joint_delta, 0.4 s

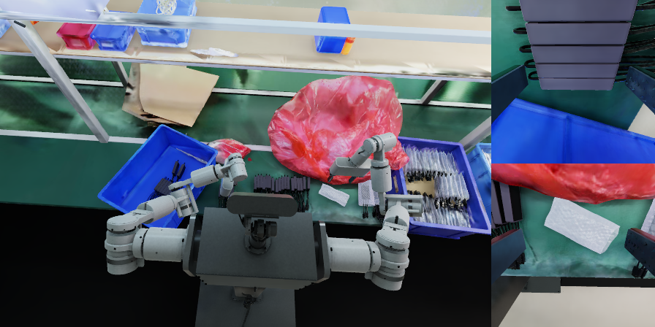R joints -48 58 79 -101 45 131 21, 424 -414 154, 5 2 -100, 1 -100 -2, 94. L joints -127 -105 158 -79 -26 117 18, 386 157 51, -1 21 -98, -100 0 1, 93. Camera -175 39 1275, 51 1 -86, 5 -100 2

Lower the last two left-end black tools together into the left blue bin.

L518496485503528498518501
